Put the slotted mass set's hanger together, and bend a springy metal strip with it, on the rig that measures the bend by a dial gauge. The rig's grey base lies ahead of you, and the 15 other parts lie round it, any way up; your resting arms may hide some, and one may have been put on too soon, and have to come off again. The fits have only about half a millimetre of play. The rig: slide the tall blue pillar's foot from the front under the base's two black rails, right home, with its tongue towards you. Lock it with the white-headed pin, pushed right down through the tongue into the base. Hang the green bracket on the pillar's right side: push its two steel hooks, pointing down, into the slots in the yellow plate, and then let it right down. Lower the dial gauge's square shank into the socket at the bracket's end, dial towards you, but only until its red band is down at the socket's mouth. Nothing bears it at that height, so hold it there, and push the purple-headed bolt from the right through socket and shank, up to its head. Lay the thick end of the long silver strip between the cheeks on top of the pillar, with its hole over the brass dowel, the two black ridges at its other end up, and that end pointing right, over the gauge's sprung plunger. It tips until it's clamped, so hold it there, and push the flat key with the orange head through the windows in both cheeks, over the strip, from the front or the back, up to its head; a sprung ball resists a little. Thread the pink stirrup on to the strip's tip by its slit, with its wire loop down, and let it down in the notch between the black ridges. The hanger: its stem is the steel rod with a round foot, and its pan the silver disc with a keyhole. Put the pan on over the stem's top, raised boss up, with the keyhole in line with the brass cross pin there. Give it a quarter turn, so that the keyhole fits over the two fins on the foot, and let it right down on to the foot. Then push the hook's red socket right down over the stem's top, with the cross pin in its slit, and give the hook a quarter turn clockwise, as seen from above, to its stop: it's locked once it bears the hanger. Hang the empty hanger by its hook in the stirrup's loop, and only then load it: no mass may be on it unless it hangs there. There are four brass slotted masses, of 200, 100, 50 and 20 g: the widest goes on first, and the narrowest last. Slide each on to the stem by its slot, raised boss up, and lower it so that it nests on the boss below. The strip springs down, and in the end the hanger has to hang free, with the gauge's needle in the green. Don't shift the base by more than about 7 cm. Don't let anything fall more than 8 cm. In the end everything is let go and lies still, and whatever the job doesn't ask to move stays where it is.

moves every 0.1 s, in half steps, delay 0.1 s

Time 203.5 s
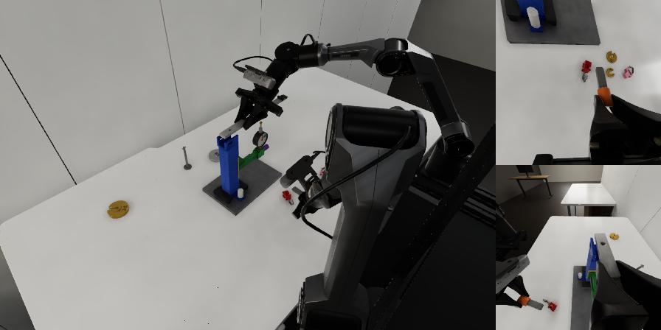C544 R494617404442548434425500566020 L542656377500583556577464553019

L516462490487516493490
L500462486486512500490
L479464484489506508490
L476472490493500510490
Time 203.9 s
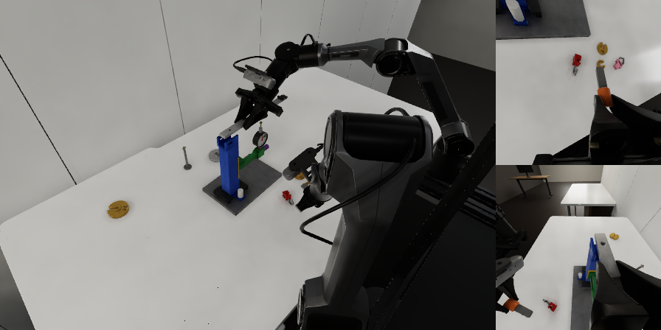C544 R494617404442548434425500566020 L544651375507587548580466550019

L461470491493496515490
L444462493494494523490
L425452494495490530490
L436458497500490525490
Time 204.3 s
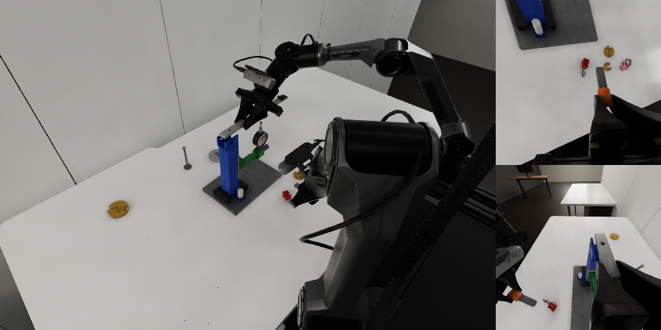C544 R494617404442548434425500566020 L536647373496590544582478553019

L428452500502486528490
L416444503506482533490
L404430507511478537490
L399424508515476538490
